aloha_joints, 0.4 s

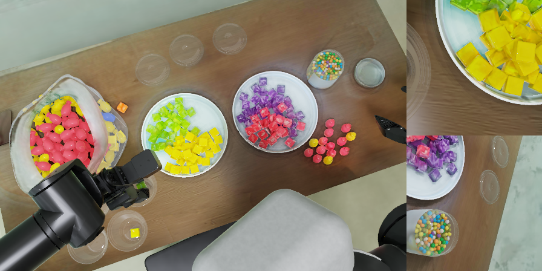R joints 31 -7 -61 -138 -2 44 78, 267 -453 204, 77 29 -57, 34 -94 -2, 92. L joints -74 58 -95 -128 45 60 -23, 335 137 69, 3 -31 -95, -100 -9 0, 19. Camera 165 47 1105, 21 -9 -97, -41 -91 0
[-1.298, 1.020, -1.658, -2.231, 0.793, 1.050, -0.400, 0.21, 0.535, -0.116, -1.061, -2.410, -0.029, 0.765, 1.357, 1.00]

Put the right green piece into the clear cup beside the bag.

[-1.297, 1.020, -1.660, -2.230, 0.792, 1.048, -0.398, 0.35, 0.535, -0.116, -1.061, -2.410, -0.029, 0.765, 1.357, 1.00]
